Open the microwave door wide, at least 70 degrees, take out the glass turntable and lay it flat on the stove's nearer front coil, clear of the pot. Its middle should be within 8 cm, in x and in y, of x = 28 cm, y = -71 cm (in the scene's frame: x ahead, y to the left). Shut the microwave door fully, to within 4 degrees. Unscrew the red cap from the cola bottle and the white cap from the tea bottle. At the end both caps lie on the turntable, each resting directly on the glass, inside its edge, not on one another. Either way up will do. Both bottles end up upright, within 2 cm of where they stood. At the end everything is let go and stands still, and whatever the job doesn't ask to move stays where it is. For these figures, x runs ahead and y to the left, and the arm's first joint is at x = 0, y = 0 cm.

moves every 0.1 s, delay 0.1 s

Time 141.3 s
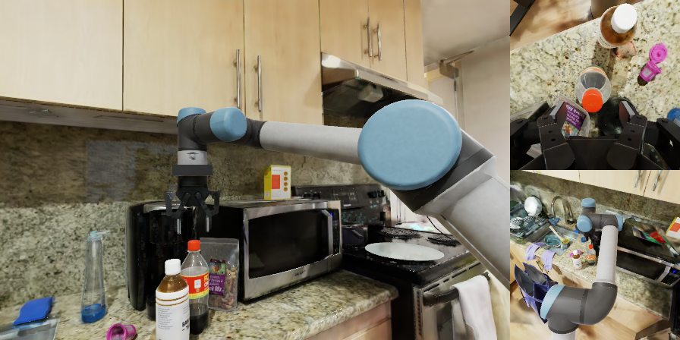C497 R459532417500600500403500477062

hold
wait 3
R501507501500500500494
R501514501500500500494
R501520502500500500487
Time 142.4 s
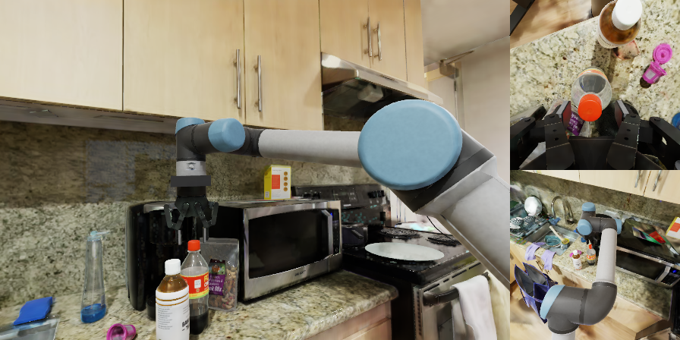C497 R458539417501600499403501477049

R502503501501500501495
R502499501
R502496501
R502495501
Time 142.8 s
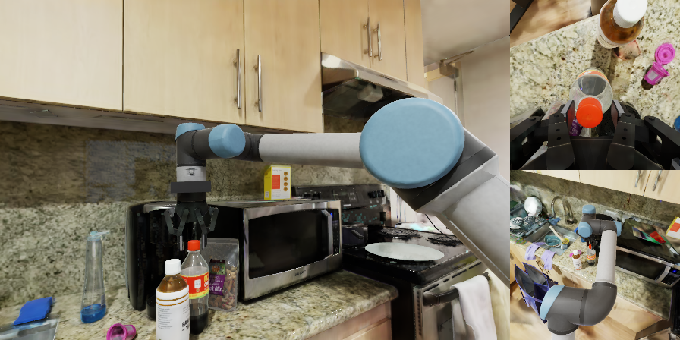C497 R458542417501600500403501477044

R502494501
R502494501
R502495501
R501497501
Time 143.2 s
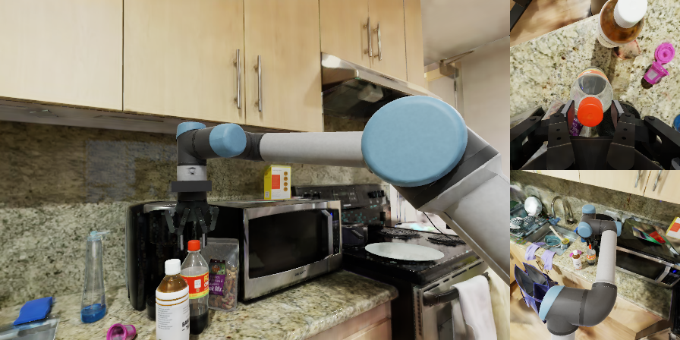C497 R458540417500600500403500477044

hold
hold
hold
hold
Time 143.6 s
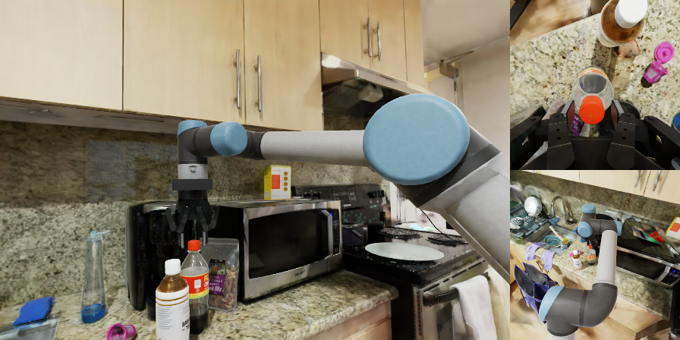C497 R459540417500600501403500477044

R500501500499500500460
R500501500499500500460
R500501500499500500460
hold
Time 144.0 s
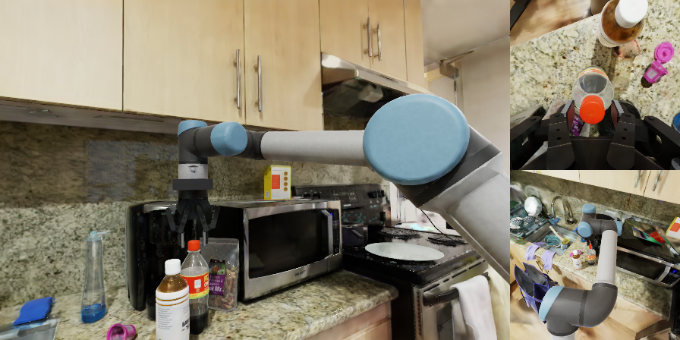C497 R459540417500600500403500477034

R499503500500497499466
R499505500500494499472
R499506500500481499472
R499505500500469500472
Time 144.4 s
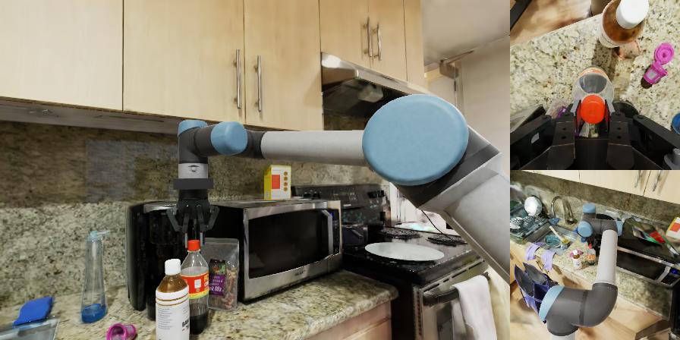C497 R459540417500600500403500474028

R499505499500452500490
R499505499500438500490
R500505499500428500490
R500505499500422499490
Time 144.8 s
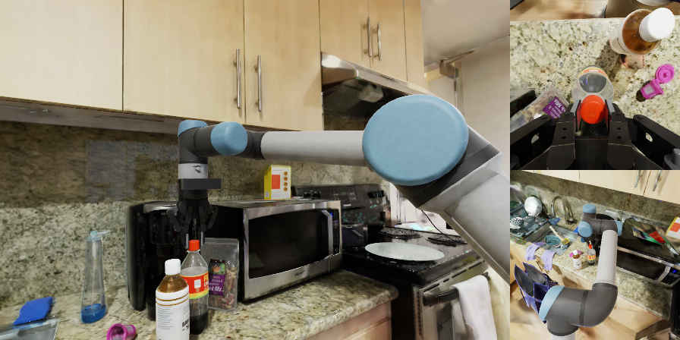C497 R459540417499600500422500437028

R500505499500428499490
R500505499500436499490
R500505499500447499490
R500505499500456499490
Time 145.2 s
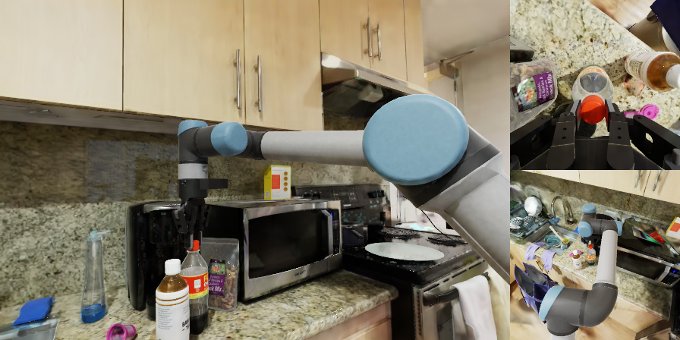C497 R459540417499600500470500405028

R500505499500466499490
R500505499500474499490
R500500498500483499490
R500494498499489499490
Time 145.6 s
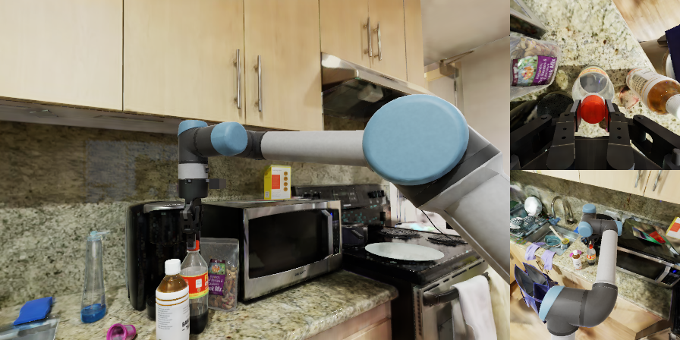C497 R459540417499600500497500400028

R500486498499494499490
R500479499500497499490
R499479499
R499481499
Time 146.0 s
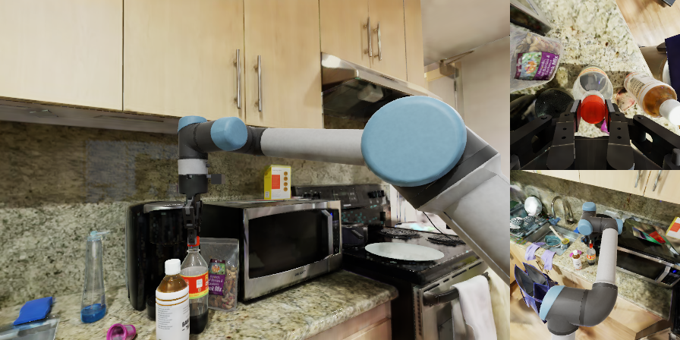C497 R459535417500600500502500400028

R499488499
R499494499
R499498499
R499501499
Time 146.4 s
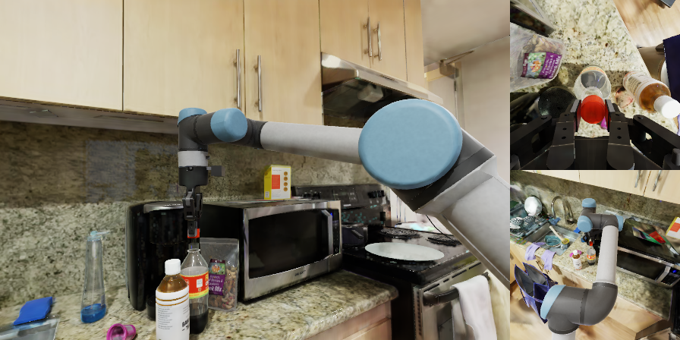C497 R459531417500600500502500400028

R499503499
R499503499
R499503499
R499502499
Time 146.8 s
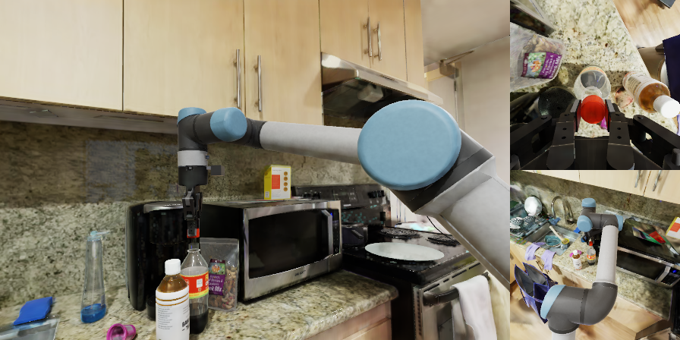C497 R459532417500600500502500400028

hold
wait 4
R509492502
R517485504
R540475507
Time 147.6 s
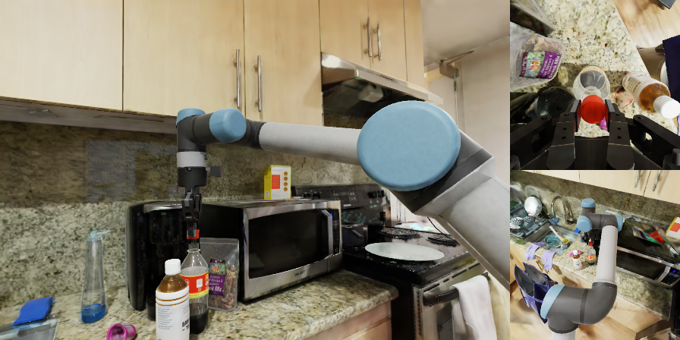C497 R459532417501600500502500400028

R561465510
R582464512
R597466514
R606471519
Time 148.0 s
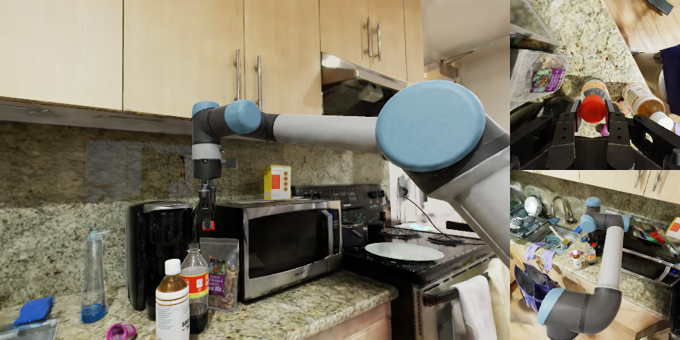C497 R474525419501600500502500400028

R610476524500501501490
R610481532500503501490
R609484539500504501490
R606487546500505501490
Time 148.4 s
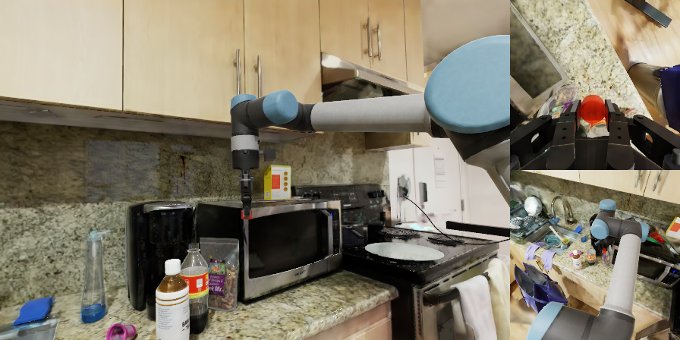C497 R500521426501600499501499400028

R604489552500505501490
R602491556500506501490
R601492558501506501490
R601492559501506501490
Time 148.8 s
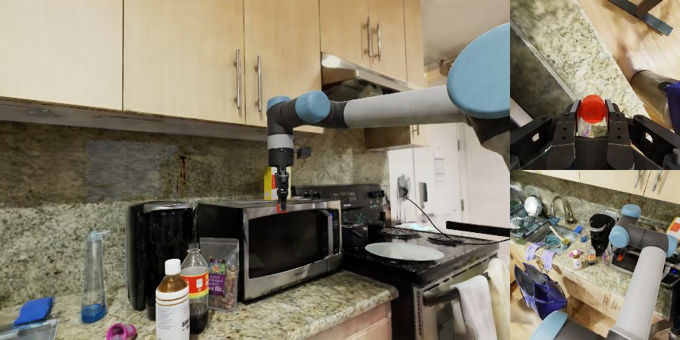C497 R524519439501600499496499400028

R600492559501506501490
R600492559501506500490
R600492559501507500490
R600492560501507500490
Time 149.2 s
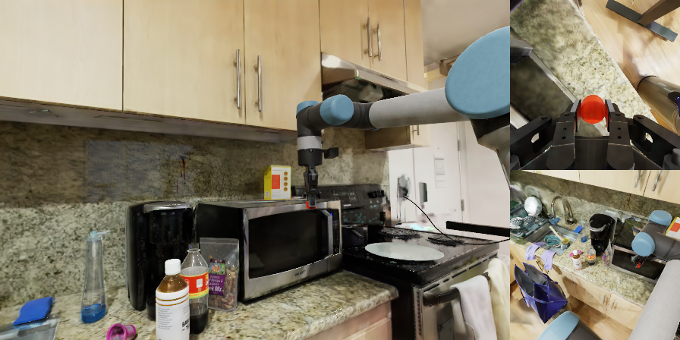C497 R548518453500600499491499400028

R601493559500507500490
R601492560500507500490
R601494560500506500490
R600494561500506500490
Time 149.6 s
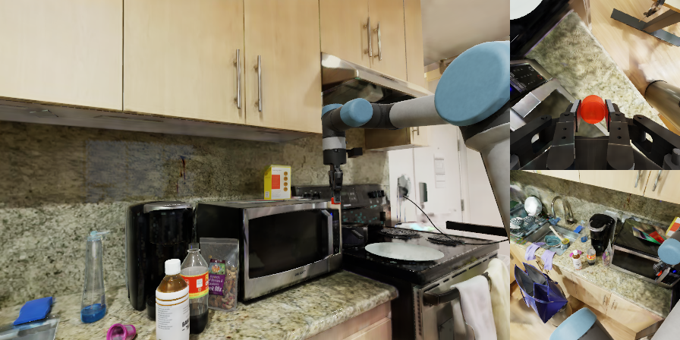C497 R572516467500600499485500401028

R600495561500506500490
R600498562500506500490
R599502562500506500490
R596513563500505500490
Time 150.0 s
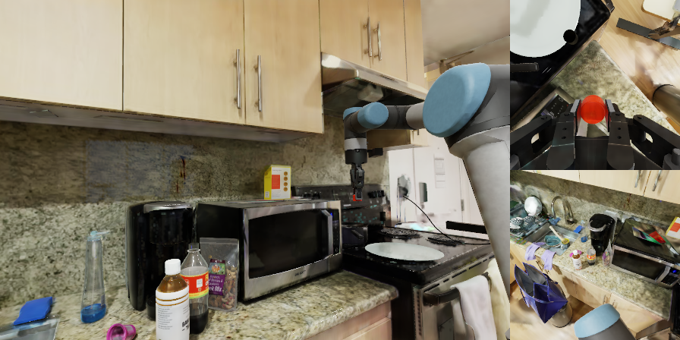C497 R596516482500600500480500402028

R593524564500505500490
R586539564500503500490
R580551564
R574562563
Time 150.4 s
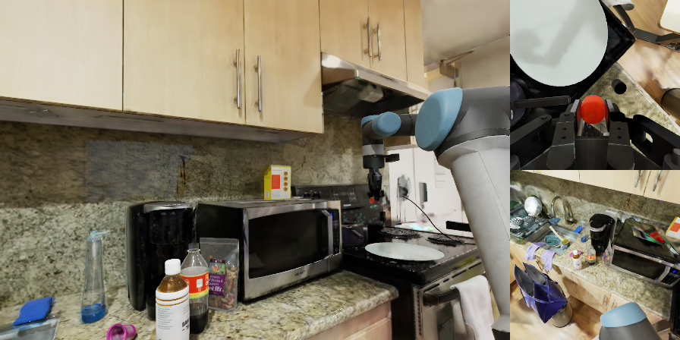C497 R617522497500600499477499403028

R569569562
R561580554
R554589547
R542593535
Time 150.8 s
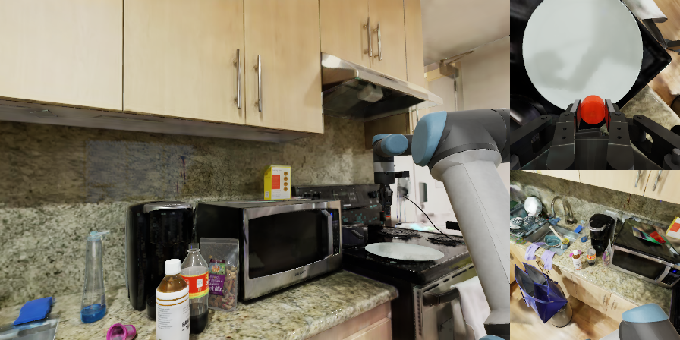C497 R633539511500600499476499403028

R533595525
R523583516
R515569509
R510551504
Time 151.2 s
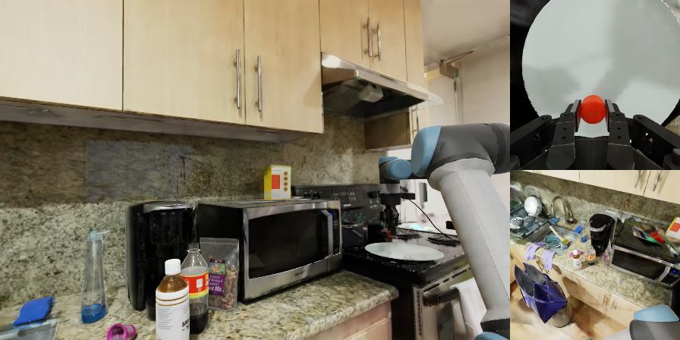C497 R640560517500600500476500403028

R506538502
R504524500500500500518
R503515500500500500518
R502509499500500500518
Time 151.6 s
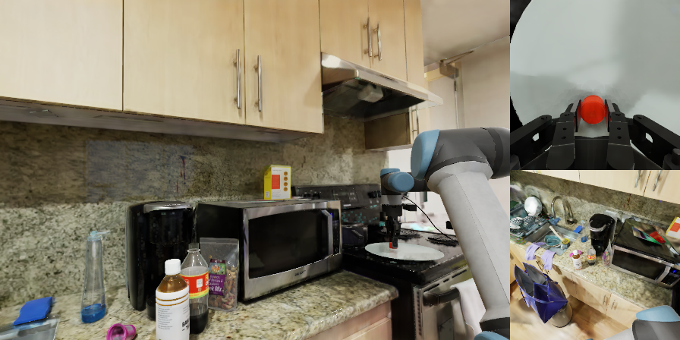C497 R641568518500600500476500403028

R502505499500500500518
R502504499500500500518
R502503499
R502502499
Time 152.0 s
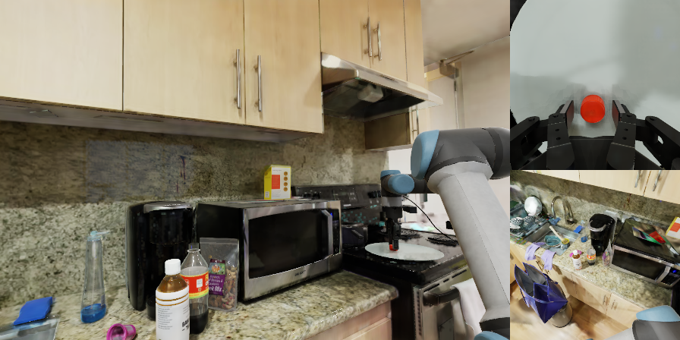C497 R641570518500600500476500403045

hold
hold
hold
hold
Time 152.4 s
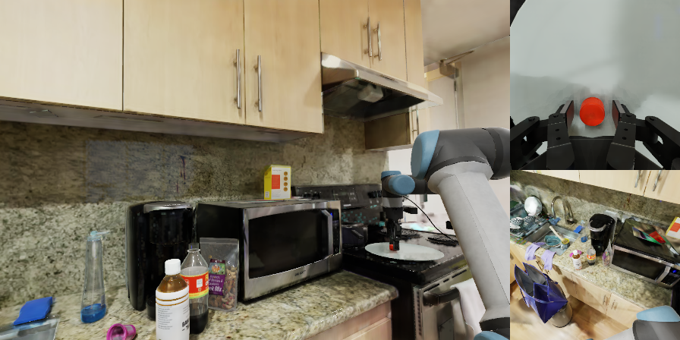C497 R641570517500600500476500403045

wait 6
R500487500
R500475500
R497450496
R494427492
R486410481
R478399471
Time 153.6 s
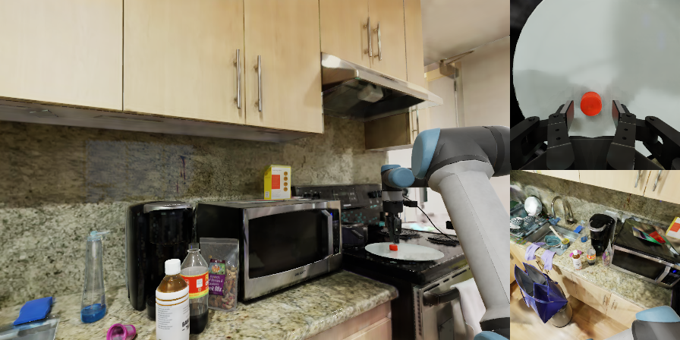C497 R641559516500600499476499403045

R471395462
R466394455
R455402449
R446409444
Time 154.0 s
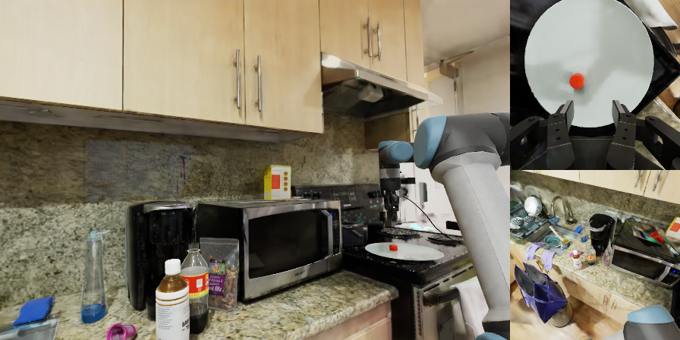C497 R634535508500600499476499403045

R433427439
R422443436
R413460434501503500500
R407473433500505500500
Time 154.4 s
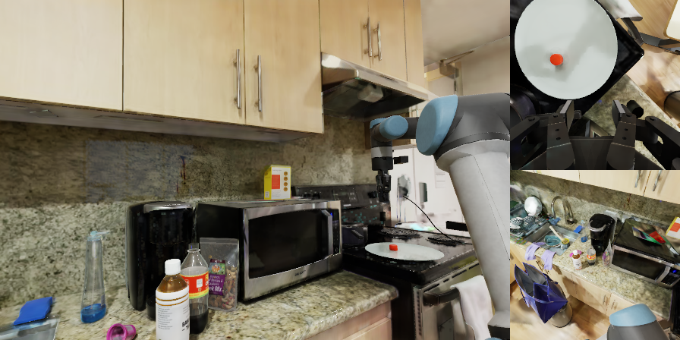C497 R617518494500600500476500403045

R403483433500509500500
R401490434500513500500
R400495434500517500500
R399499435501521500500
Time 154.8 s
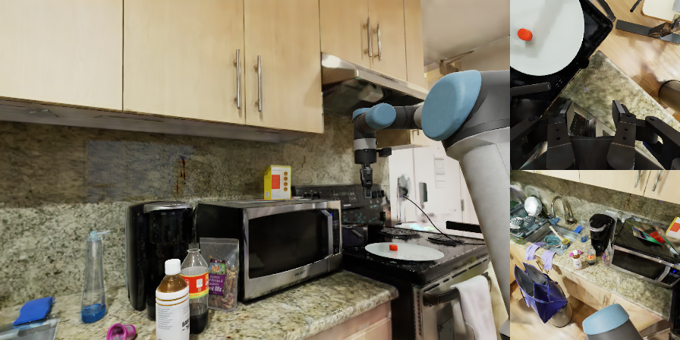C497 R594515479500600499468499405045

R399501435501523500500
R399502436501525500500
R399502436501526500500
R399503436501526500500
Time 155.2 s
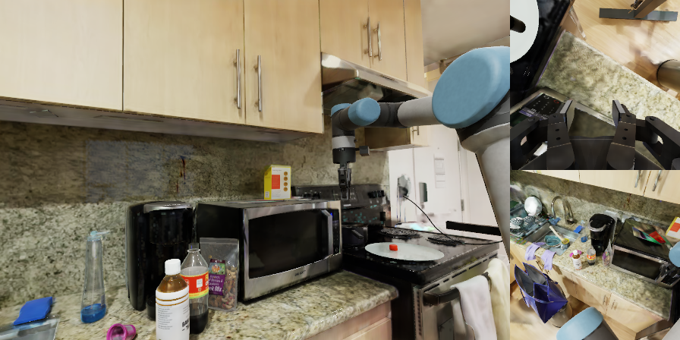C497 R569516464500600499450500413045

R399503436501526500500
R399503436501526500500
R399503436500526500500
R399503436500526500500
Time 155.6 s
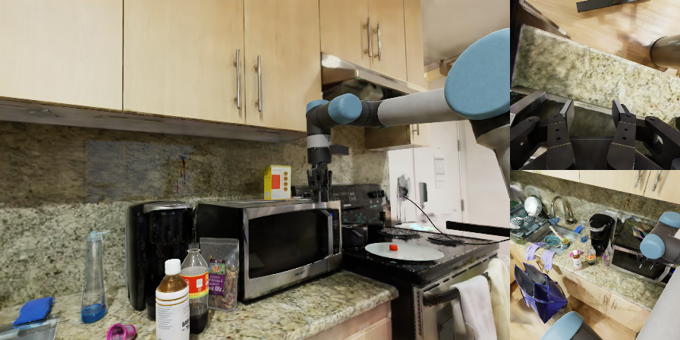C497 R545516450500600500433500426045

R398504436500526500500
R398505436500526500500
R399507435500526500500
R400508434500525500500
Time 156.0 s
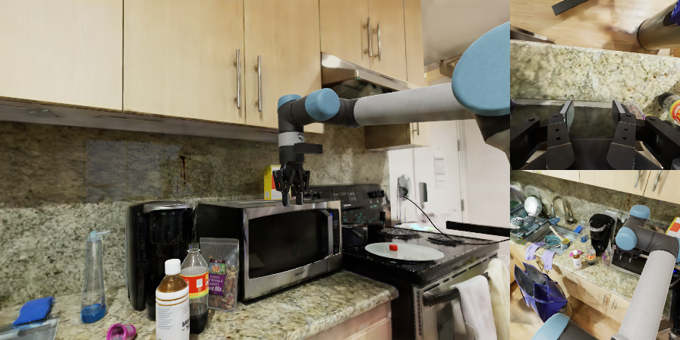C497 R520517435500600500418500443045

R402511432500523500500
R404513429500521500500
R407517426500519500508
R409520423500517500508
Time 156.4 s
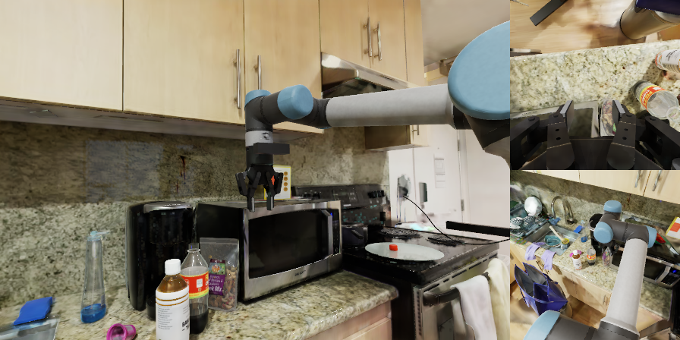C497 R497520419500600500409500459045

R412522421500515500513
R413524419500514500513
R416527424500512500511
R418529430500510500508
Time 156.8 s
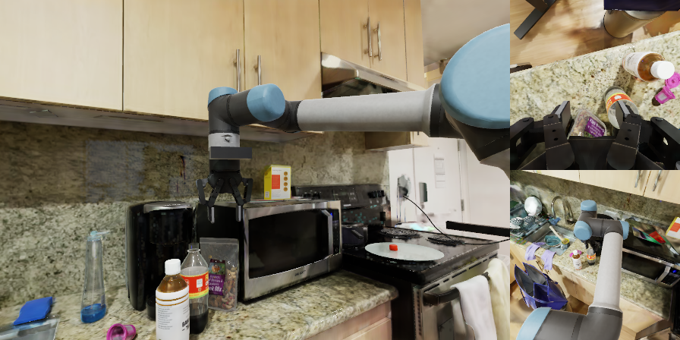C497 R476525401501600500404501471057

R429530447500507500505
R440530462500505500500
R455526476
R466521486
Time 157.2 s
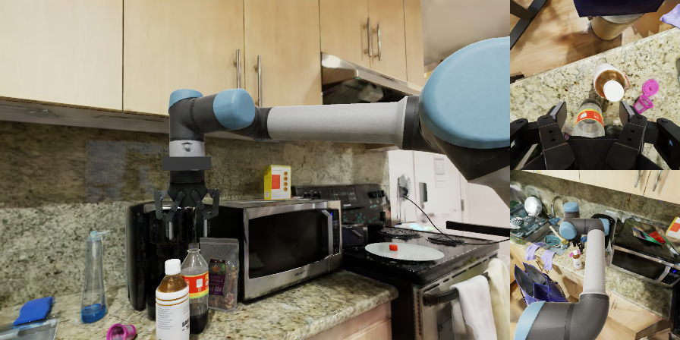C497 R459531389501600500403501477062

R478515492
R486510495
R492506497
R495504498
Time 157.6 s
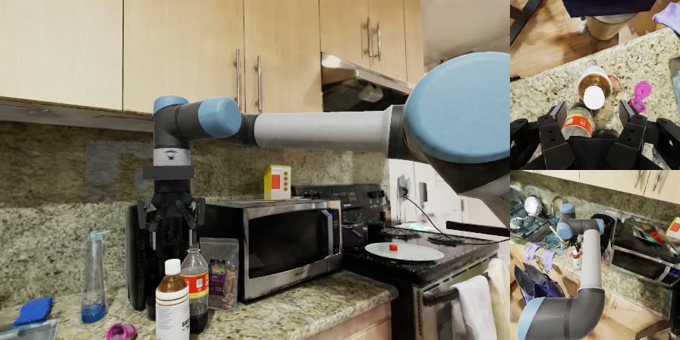C497 R455534388501600500403501478062

R497503499
R498502499
R499501500
hold
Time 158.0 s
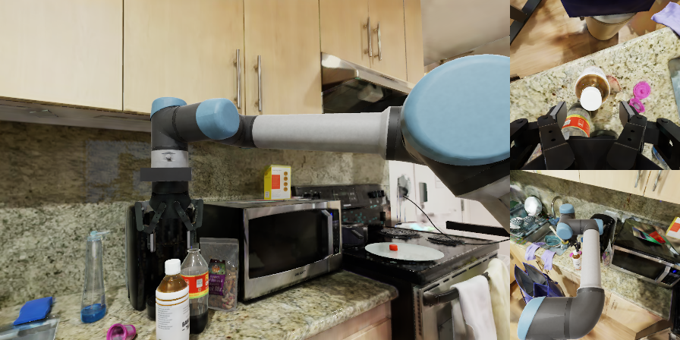C497 R454535387501600500403501478062

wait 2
R502506500500500501494
R503513499500500501494
R504519499500500500487
R505521499500500500487
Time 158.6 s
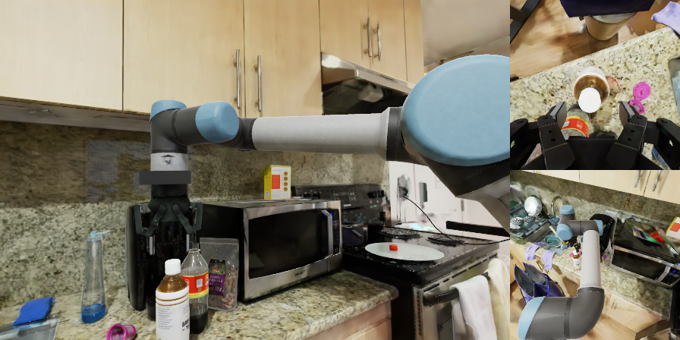C497 R454538387500600500403500478058

R505519499500500500486
R504516500500500501488
R503509500500500501493
R503504500500500501495
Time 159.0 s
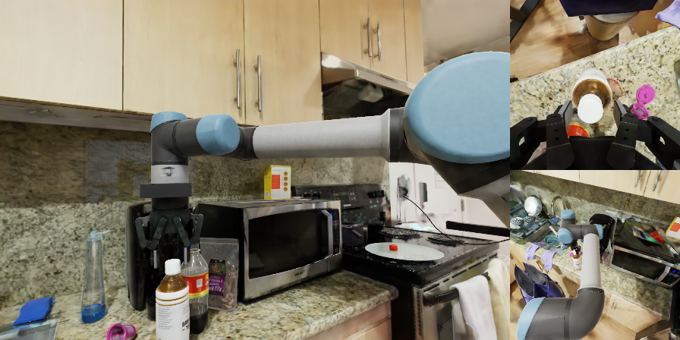C497 R454543387501600500403501477046

R503499500
R503497501
R503495501
R503495501
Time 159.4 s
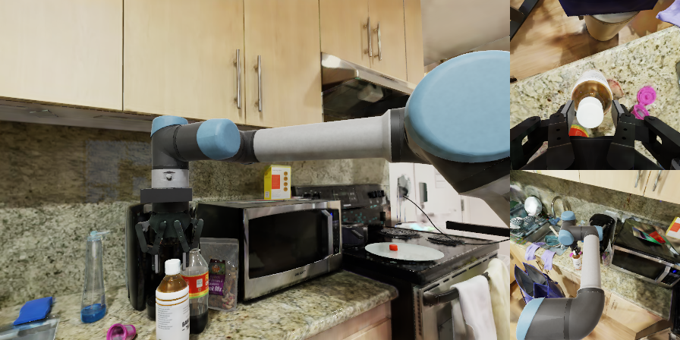C497 R454544387500600499403500477044

R502495501
R502496501
R501497500
hold
